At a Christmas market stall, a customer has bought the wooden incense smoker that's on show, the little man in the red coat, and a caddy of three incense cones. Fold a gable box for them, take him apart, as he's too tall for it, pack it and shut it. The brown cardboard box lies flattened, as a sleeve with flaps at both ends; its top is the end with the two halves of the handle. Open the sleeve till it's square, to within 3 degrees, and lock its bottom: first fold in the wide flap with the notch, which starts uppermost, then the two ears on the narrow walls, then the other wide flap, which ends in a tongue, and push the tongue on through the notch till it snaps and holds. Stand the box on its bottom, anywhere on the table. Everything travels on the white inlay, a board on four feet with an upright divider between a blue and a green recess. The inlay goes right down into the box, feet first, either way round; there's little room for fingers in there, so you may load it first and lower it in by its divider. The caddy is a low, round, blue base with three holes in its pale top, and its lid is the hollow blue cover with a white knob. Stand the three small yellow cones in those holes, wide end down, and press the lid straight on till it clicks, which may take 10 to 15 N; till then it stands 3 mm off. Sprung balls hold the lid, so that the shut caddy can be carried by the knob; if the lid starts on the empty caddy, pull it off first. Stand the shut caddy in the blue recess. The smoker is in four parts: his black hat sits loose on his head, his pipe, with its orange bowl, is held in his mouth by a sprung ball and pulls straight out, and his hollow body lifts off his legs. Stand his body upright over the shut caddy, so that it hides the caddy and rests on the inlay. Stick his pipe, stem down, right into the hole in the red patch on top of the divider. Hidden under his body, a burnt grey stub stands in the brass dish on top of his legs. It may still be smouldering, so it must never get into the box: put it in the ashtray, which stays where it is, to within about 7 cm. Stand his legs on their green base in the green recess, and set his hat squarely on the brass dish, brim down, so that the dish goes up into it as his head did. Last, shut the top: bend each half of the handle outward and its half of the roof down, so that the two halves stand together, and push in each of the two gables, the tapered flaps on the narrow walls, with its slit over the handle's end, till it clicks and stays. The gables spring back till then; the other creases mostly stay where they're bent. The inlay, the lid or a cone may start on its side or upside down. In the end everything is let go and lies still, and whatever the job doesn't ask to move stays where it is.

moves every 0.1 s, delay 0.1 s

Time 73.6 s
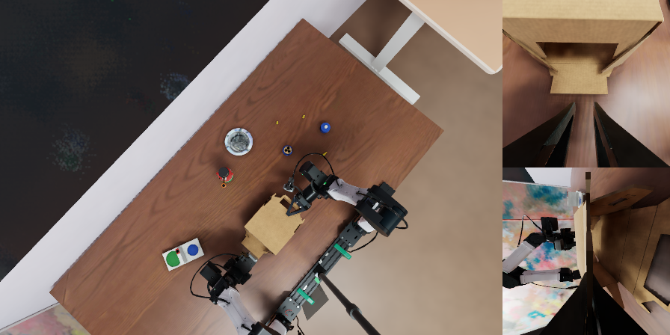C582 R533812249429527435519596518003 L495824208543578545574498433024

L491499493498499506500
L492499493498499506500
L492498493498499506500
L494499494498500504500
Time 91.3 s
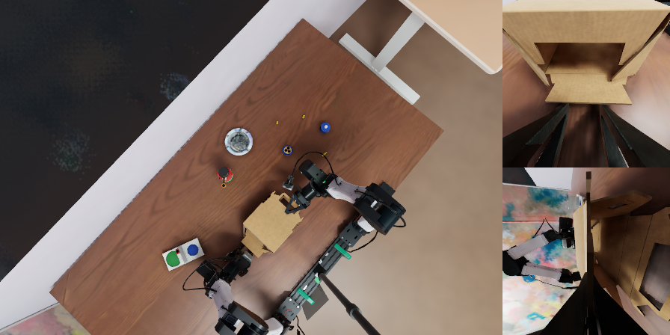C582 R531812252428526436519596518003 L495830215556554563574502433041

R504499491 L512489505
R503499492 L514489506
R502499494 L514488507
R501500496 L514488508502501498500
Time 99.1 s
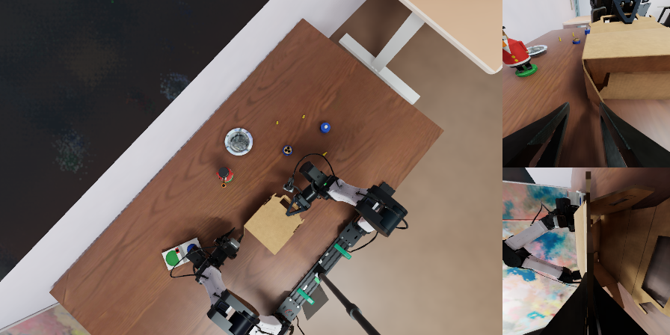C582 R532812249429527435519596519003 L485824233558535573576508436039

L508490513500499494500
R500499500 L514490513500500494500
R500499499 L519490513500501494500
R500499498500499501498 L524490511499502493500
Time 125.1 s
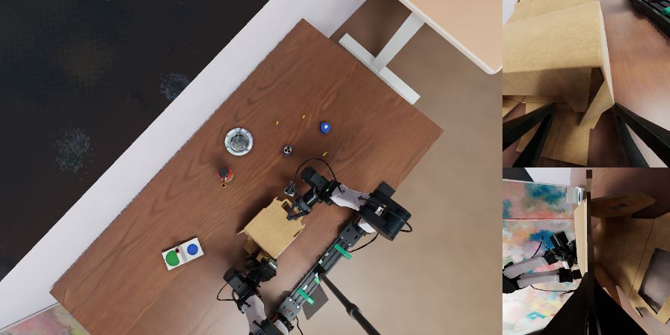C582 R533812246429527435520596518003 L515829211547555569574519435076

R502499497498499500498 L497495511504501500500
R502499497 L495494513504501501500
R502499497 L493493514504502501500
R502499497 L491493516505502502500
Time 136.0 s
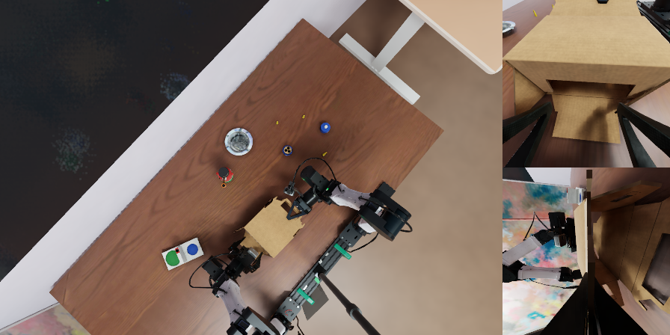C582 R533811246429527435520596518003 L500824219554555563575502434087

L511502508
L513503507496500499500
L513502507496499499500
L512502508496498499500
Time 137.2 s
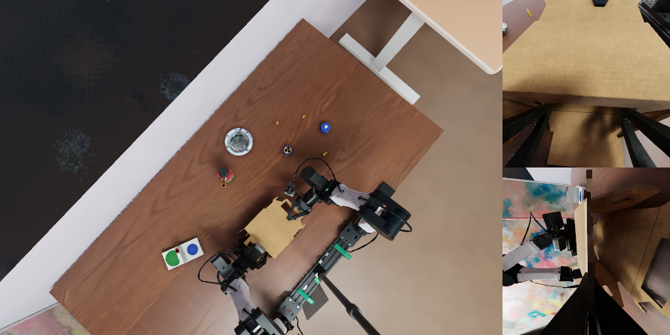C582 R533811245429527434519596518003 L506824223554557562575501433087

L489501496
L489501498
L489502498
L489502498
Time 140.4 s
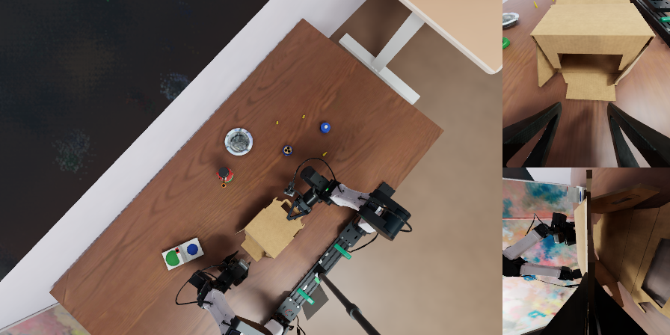C582 R533811245429527434519596518003 L490823208553560560574503433061

hold
hold
hold
L498501504
L496502507501500499500
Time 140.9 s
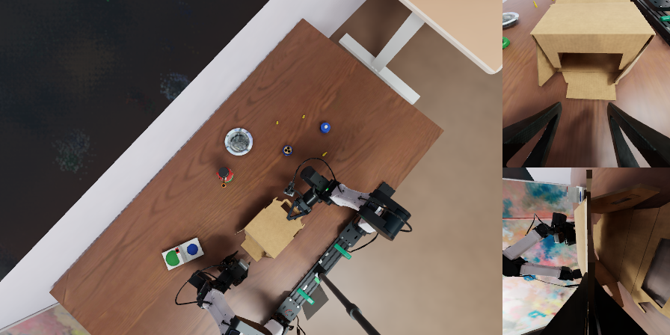C582 R533811245429527434520596518003 L490823208553560560574503433061

L490504516501500498500
L486504525502500497500
L481505533504500496500
L482504538505500495500
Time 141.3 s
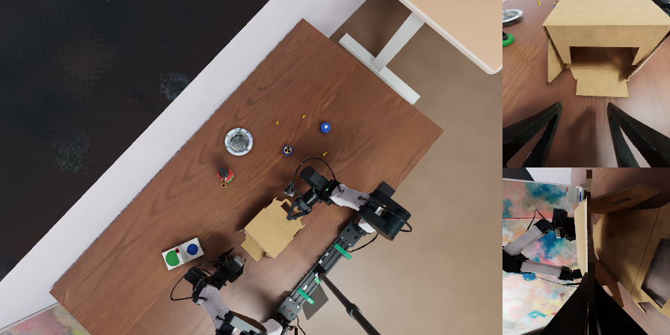C582 R533811246429527434520596518003 L485825212553560560574503433061

L490501529504500495500
L499500528503499495500
L505500529503499496500
L512501531502499495500
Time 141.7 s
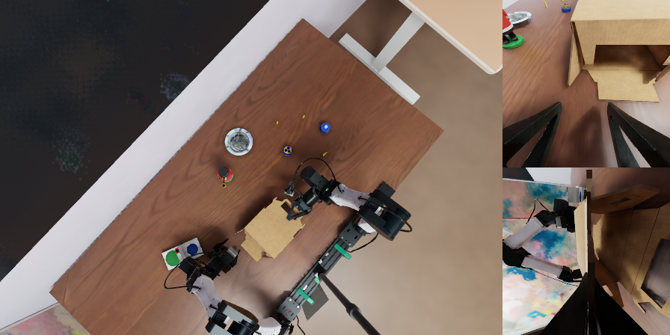C582 R533811246429527434520596518003 L480827221554557562573504432061

L518500528501499494500
L520498523500499494500
L523499518499499493500
L526499504498498493500
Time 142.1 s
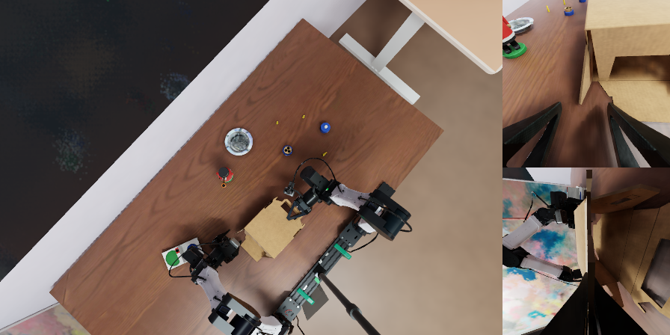C582 R533811246429527434520596518003 L482828229553557563573508432061

L528498493498498493500
L527494487499499494500
L524488488
L523489490
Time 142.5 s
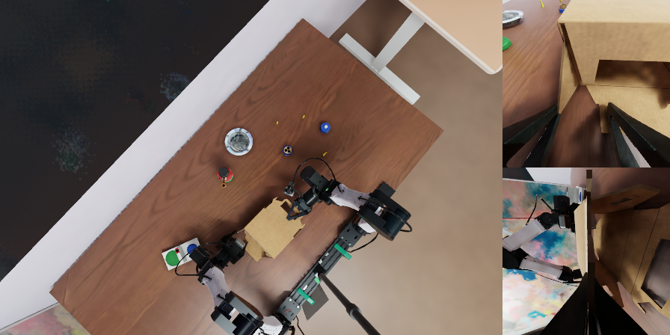C582 R533811246429527434520596518003 L488831227555556562574501433061

L523489491
L524490492
L525490494
L526490497
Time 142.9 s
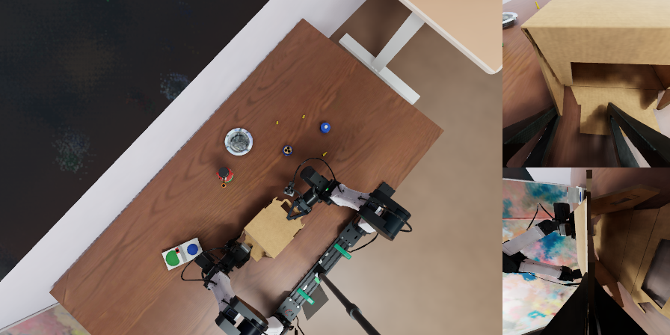C582 R533811246429527434520596518003 L493830223555556562574502433061

L527491500
L526491503
L527491504500500496500
L516491497500500496500
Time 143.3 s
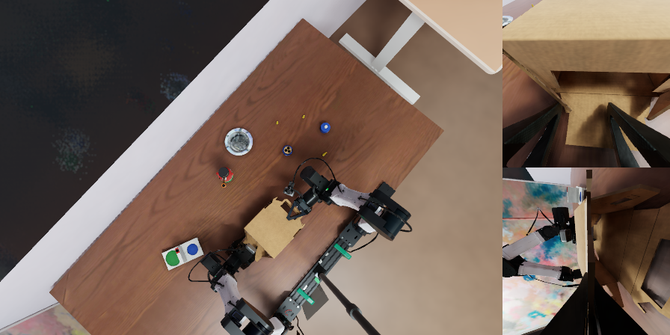C582 R533811246429527434520596518003 L498830223554556563574504433061

L506491488500500496500
L499491482501501498511
L492490483504501501511
L490490489507501503506
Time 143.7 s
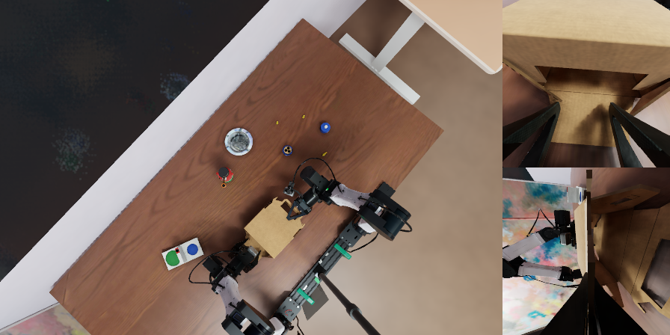C582 R533811246429527434520596518003 L500830218557556560575496433068

L490490493507502505523
L494491494506502504523
L495491495505502503511
L495492495505502503500
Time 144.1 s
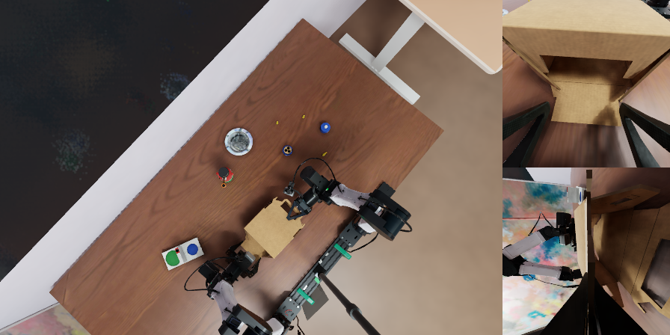C582 R533811246429527434520596518003 L498828214557555561574498433093

L494493496505501503500
L495494495504501503500
L496494495503501502500
L497495498503501502500
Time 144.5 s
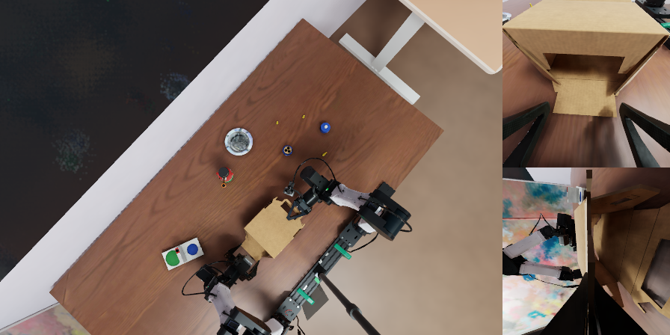C582 R533811246429527434520596518003 L496827211557555562574499433093

L497496500503501503500
L499497501502501502500
L499497501
L499497501
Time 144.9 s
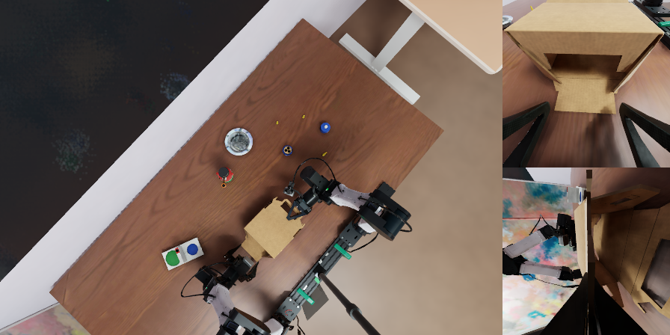C582 R533811246429527434520596518003 L496827211556555562573501432093

L499498501
L500498501
L500498501
L500498501
L500498501
L500498501
L500498501
L500498501
hold
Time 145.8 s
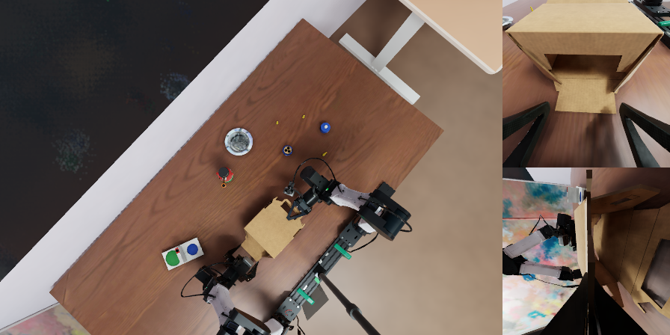C582 R533811246429527434520596518003 L496827211556555562573502432093

hold
hold
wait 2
L510500494500499499491
L520500487500499499491
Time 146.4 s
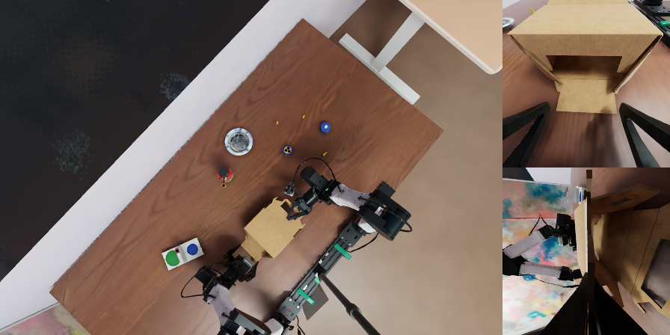C582 R533811246429527434520596518003 L496826211556555562573503432091

L528500483500499498486
L530501483499499498490
L529501493499499497495
L529500502499499497500
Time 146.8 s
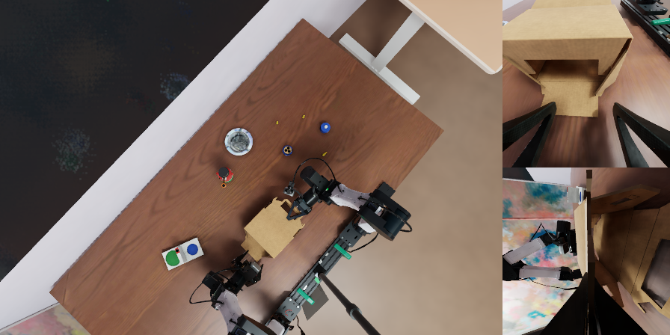C582 R533811246429527434520596518003 L502826207554555563573506432076

L528500509498498495500
L527500510496497493500
L525501511495496491500
L524501510494495491500
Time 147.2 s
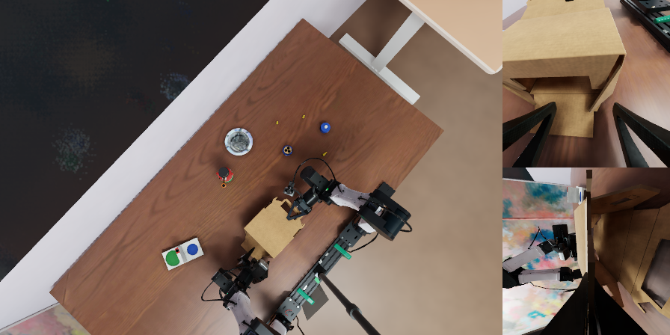C582 R533811246429527434520596518003 L509826211552555565573512432076

L520504504497496494500
L515506498500496498500
L513508496503498501500
L514509495505500503500
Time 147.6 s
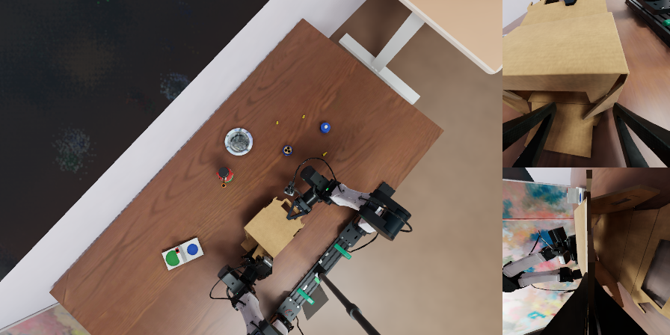C582 R533811246429527435520596518003 L512826213548554569575516436076

L511508499
L508507503
R502501496 L504505506498501498500
R503500494498499500498 L501505506498500499500
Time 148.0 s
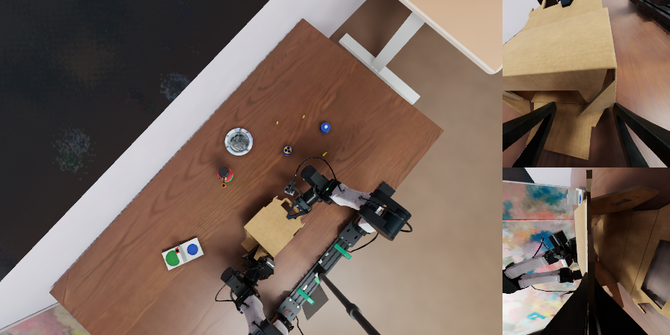C582 R533811247428527436520596518003 L512827213545552573575523437076

R503501493 L501505506
R504502493 L501505506
R504503492 L500505506497501498500
R504503492 L500505506498501499500
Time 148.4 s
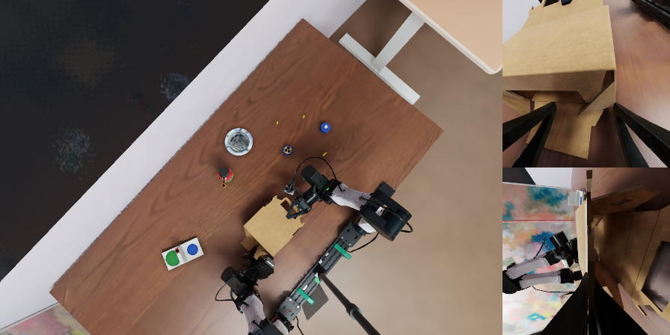C582 R532811247428527436520596518003 L512827214545552573575523438076

R504503492 L499504507
R505503492 L499504507
R505503492 L499504507
R505503492 L499503507
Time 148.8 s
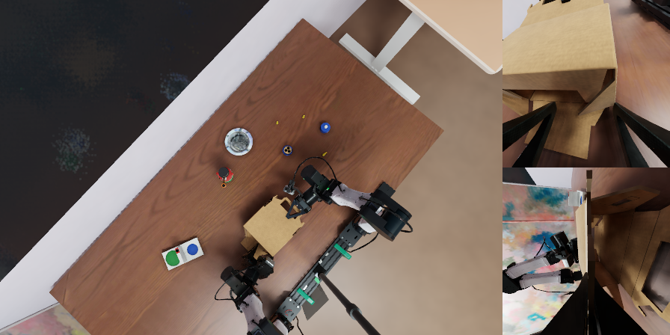C582 R532811247428526436520596518003 L512827214545552573575522438076

R504503493 L501503504499501499500
R504503493500498499498 L503503501
R503503494 L505503498498502498500
R502503495 L508503495498502498500
R502503496 L504502494497502497500
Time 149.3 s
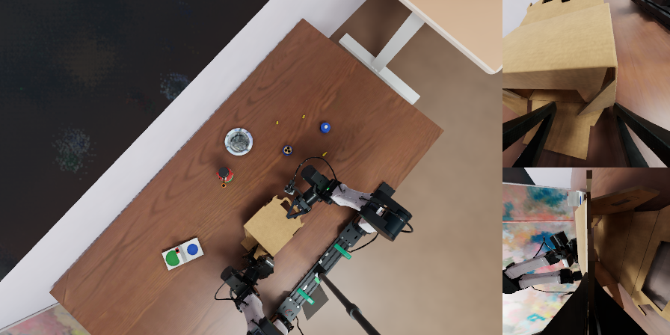C582 R533811247428527436520596518003 L512827214545552572575521438076

R502501496 L501501493497502496500
R501501496 L490499490495503494500
R501501496 L481497488493503492500
R502501496 L471498491496503496508
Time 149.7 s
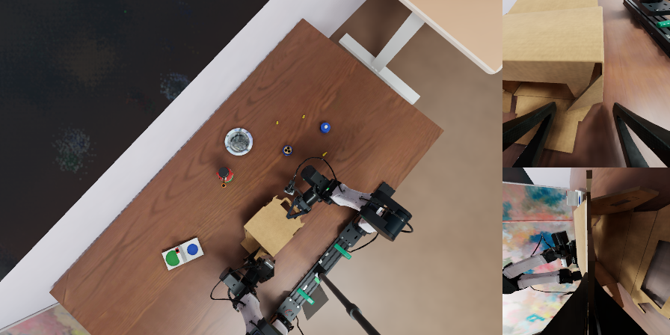C582 R533811247428528436521596519003 L513827210552555566576506436076

R502501496 L468500494500504501508
R501501497 L477503496502504503500
R501501498 L481505500502504504506
L483506502500503503506
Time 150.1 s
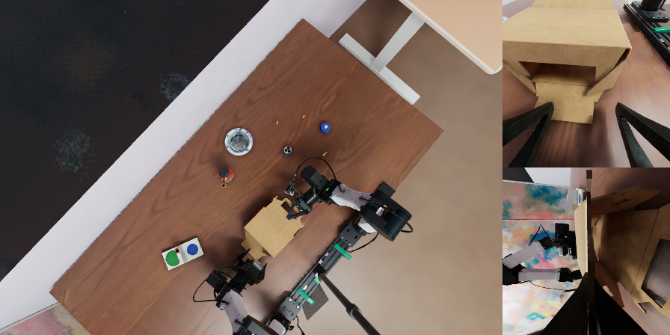C582 R533811246429527435520596519003 L504826208554555564576501435084

L482506503499502502500
L487507500
L490507500498501501506
L492507500497501500506
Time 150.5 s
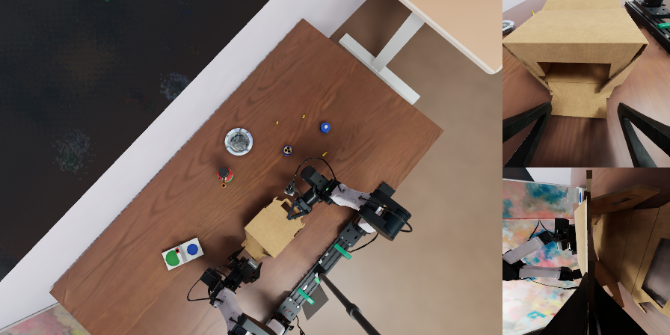C582 R533811246429527435519596518003 L499825210554555564575504433090

L491507501497501500500
L491508500497501500500
L491508500497500500500
L491508500497500499500
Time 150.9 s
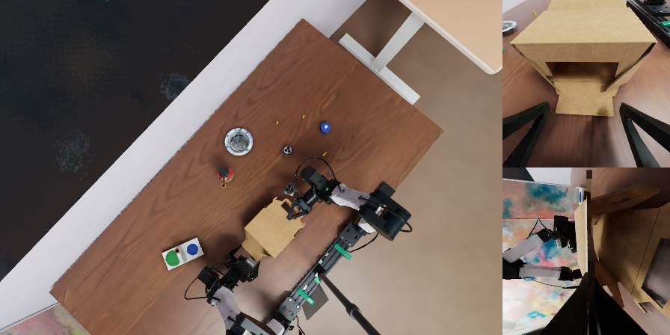C582 R533811246429527435519596518003 L497825211554556563574505433094

L493508500497500499500
L495509498497500499500
L498509497497500499500
L498509497497500499500
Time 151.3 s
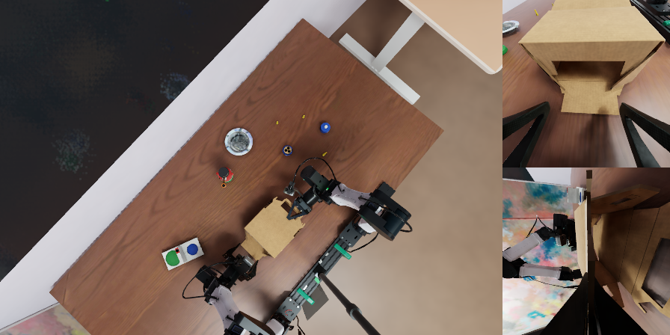C582 R533811246429527435519596518003 L495824212553556563574505433094

L498509497497500499500
L498508497497500499500
L499507497
L499504498
L500502499
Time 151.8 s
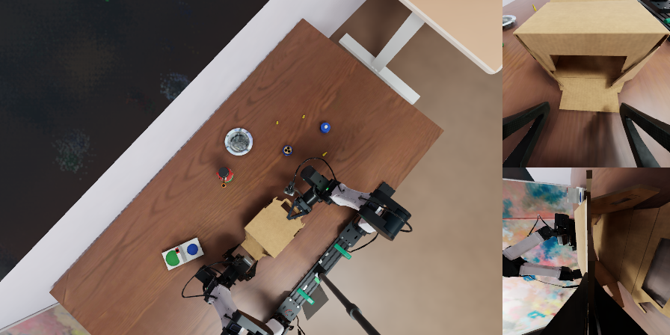C582 R533811246429527435519596518003 L495826212554557562574503433094

hold
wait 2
L504501502
L507502504500501499500
L511504505
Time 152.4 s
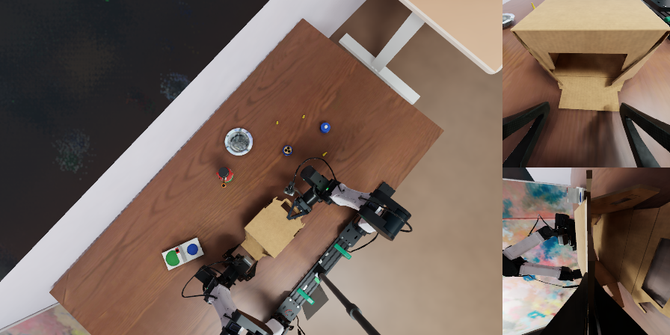C582 R533811246429527435519596518003 L494827212554557562574503433094

L514505505
L521505509498501497500
L527504512497501495500
L528500513497500495500
